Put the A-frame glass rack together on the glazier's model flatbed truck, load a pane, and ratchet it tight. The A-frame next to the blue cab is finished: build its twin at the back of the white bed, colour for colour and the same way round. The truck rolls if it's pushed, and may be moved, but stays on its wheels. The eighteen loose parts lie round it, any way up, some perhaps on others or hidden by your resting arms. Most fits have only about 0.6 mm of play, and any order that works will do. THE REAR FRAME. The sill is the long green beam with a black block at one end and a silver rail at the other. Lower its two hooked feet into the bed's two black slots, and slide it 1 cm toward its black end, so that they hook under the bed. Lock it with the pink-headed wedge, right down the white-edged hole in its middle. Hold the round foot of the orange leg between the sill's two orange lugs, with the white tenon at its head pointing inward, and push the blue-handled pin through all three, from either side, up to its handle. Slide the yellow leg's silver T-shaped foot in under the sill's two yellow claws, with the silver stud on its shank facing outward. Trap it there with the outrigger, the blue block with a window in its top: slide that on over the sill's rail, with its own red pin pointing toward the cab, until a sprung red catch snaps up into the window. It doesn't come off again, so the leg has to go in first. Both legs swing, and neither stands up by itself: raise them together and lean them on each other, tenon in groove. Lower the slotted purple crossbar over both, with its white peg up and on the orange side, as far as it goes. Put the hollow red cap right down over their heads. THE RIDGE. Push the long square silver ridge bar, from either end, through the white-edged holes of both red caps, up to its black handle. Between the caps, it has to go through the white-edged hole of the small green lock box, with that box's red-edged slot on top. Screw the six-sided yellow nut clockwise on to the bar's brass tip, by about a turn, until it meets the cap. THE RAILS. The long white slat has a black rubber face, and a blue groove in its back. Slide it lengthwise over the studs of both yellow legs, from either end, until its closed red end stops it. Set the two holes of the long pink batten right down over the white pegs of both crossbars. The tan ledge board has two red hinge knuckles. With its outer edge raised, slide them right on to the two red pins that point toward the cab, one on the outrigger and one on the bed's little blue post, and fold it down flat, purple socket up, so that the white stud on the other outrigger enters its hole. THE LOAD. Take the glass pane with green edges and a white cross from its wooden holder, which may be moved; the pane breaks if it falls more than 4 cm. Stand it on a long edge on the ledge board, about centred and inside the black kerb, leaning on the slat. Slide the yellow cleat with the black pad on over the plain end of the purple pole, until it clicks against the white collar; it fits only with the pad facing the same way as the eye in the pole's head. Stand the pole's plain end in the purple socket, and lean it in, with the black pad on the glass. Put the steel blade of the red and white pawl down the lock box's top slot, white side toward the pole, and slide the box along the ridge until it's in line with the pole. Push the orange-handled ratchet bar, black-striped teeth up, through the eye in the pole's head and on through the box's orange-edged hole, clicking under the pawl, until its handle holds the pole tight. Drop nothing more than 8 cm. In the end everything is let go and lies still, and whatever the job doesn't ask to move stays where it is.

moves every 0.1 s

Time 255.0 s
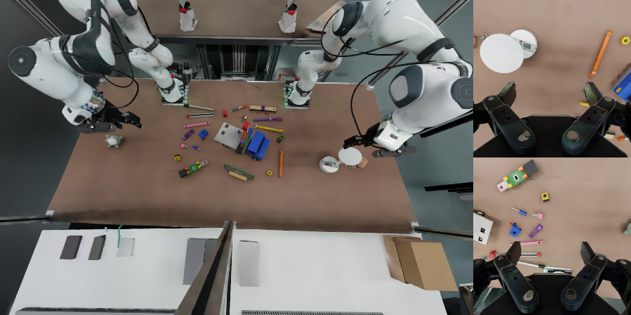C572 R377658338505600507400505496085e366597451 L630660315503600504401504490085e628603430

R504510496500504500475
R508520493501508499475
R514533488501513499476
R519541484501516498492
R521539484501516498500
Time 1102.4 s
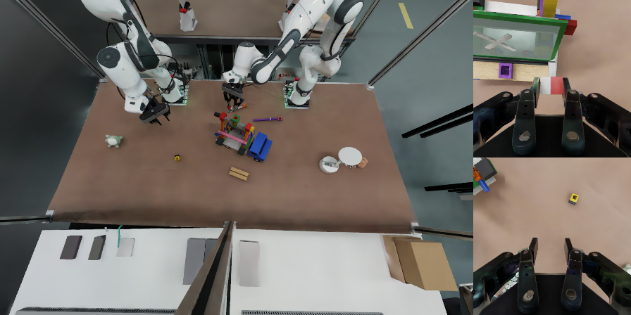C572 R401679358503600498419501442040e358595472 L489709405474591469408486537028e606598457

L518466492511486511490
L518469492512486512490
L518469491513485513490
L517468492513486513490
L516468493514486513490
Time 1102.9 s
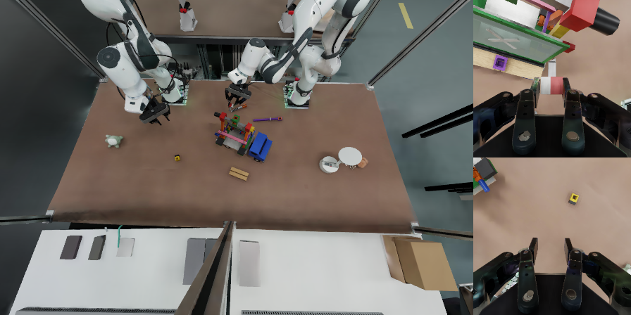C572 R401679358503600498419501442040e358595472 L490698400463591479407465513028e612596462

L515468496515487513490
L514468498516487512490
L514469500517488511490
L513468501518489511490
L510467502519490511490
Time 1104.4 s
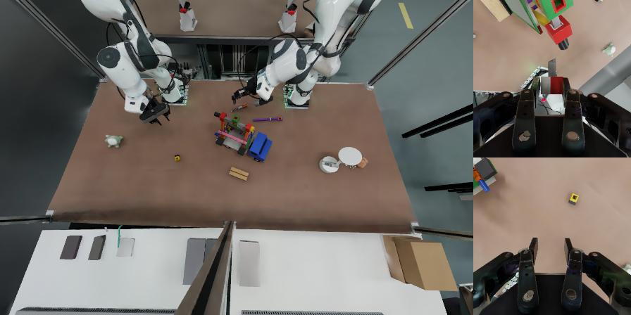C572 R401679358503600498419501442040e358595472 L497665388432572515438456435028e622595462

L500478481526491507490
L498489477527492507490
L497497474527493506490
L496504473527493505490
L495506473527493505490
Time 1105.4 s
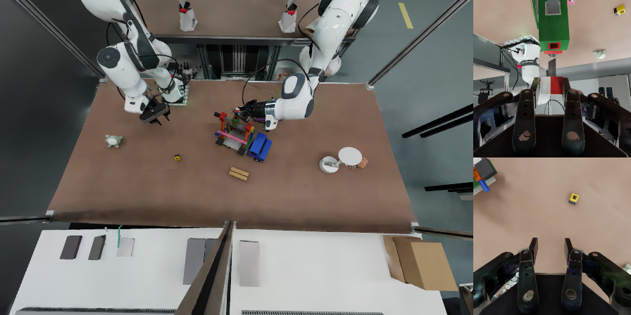C572 R401679358503600498419501442040e358595472 L499671370424555535457497410028e612599444

L494499498505501505490
L495497499504501505490
L496494500504501505490
L497494501503501505490
L497495501503501505490
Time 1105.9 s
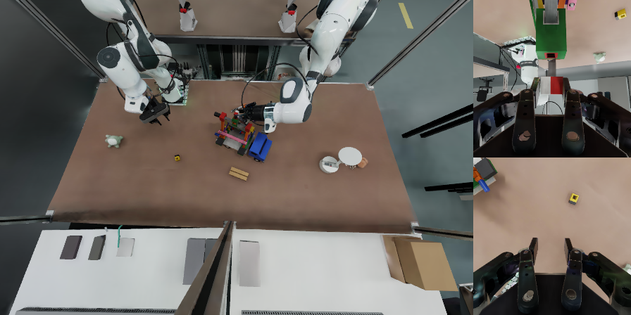C572 R401679358503600498419501442040e358595472 L499674369424554535457499410028e610600442

L497497502502501505490
L496498502502501505490
L496496502502501506490
L497494503501502506490
L497492503501502506490
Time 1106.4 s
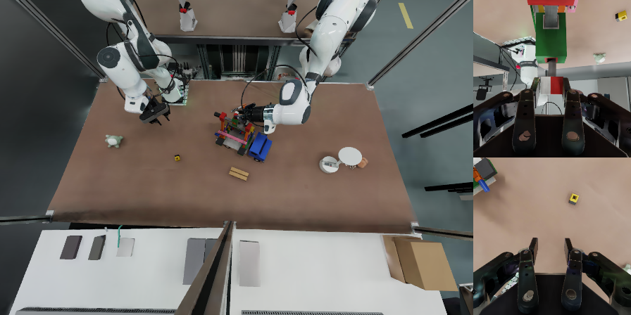C572 R401679358503600498419501442040e358595472 L499676368424554536458500409028e609601441

L498492503501502505490
L498492503501502505490
L498492503501502505490
L498493502501501505490
L498495501500501503490
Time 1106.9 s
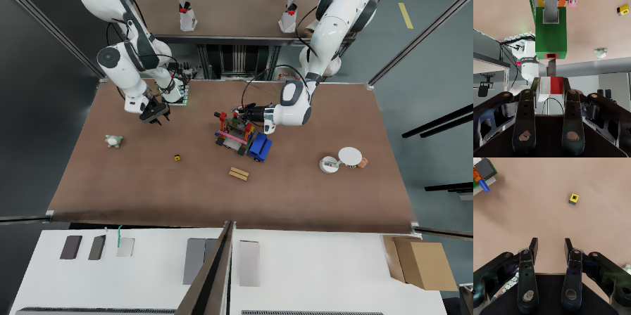C572 R401679358503600498419501442040e358595472 L498675369422551537457500410028e609601441

L499497501
L498499502
L498499502
hold
hold
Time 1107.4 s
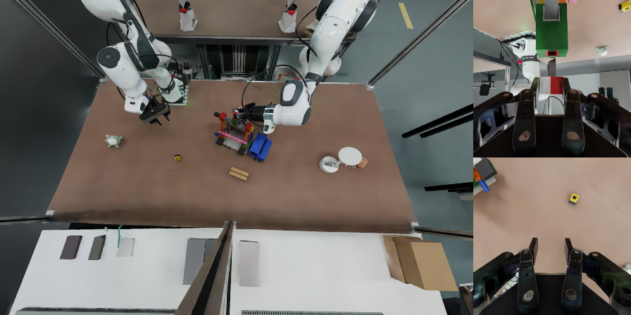C572 R401679358503600498419501442040e358595472 L498674369422550538456499410028e610601441

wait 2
L501502499
L500505500499499498490
L500505500
L500505500
L501505499
L501505499
L501504500
L501504501
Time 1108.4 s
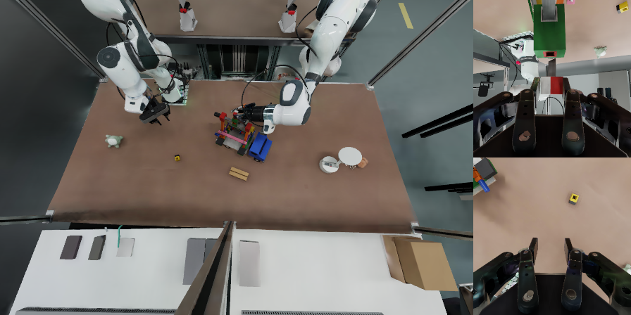C572 R401679358503600498419501442040e358595472 L498674369422551536457498410028e609601441

L502504502
L502503502
L502502502
L501501502
hold
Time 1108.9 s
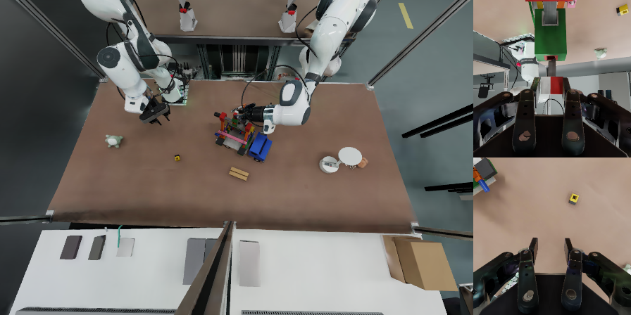C572 R401679358503600498419501442040e358595472 L498675369422552536457499410028e609601441

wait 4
L501498500
L501498500
L501498500
L501498500
L501498500
L501498500
hold
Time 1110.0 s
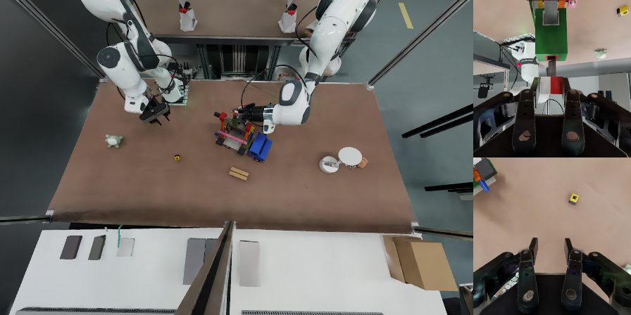C572 R401679358503600498419501442040e358595472 L498675369423552536457499410028e609601441

hold
hold
hold
hold
L501501501
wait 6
L500501500
L500503500
L500505500
L500506500
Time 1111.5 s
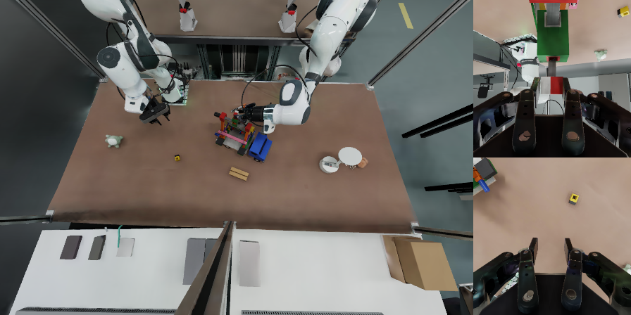C572 R401679358503600498419501442040e358595472 L498676369423552537457500410028e610601441

L499506499
L499506499
L498506498
L498507497
L498507497
L498506497
L498506497
L498506497
L498506497
L498506497
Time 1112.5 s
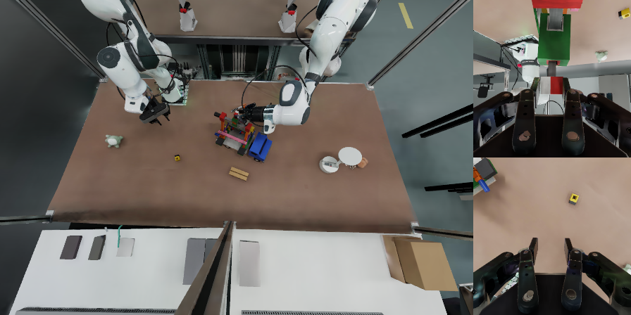C572 R401679358503600498419501442040e358595472 L499677370423552537457500410028e610601441

L498506497
L498506497
L498505497
L498505497
L498505498
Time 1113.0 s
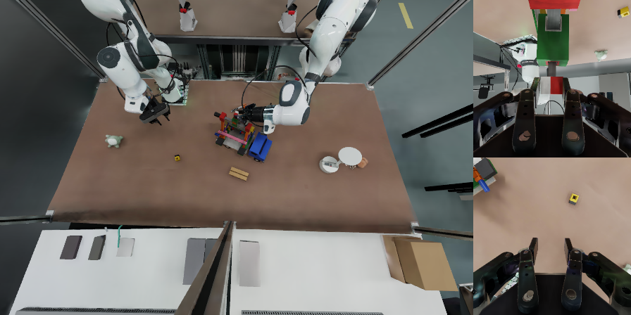C572 R401679358503600498419501442040e358595472 L498677370423552536457499410028e609601441

L498505498
L499506498
L499502499
L498497499
L498494500
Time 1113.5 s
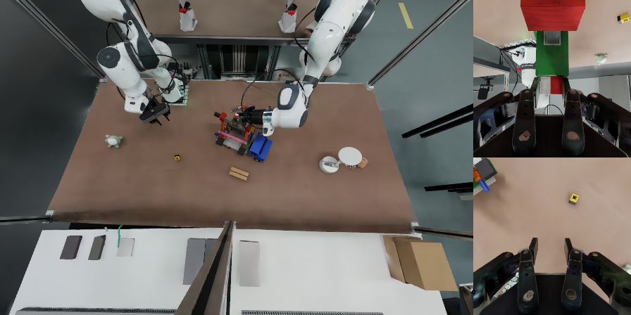C572 R401679358503600498419501442040e358595472 L498682369423553536457500410028e608601440

L498492500
L498492500
L498492500
L498492500
L498492500
L498492500
L499492500
L499493500
L499493500
L499494501
L500495501
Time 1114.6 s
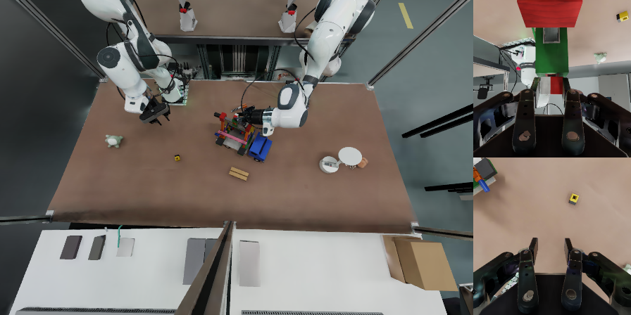C572 R401679358503600498419501442040e358595472 L498681369423552536457499410028e608601440

L500495501
L500495501
L500496501
L500497501
hold
hold
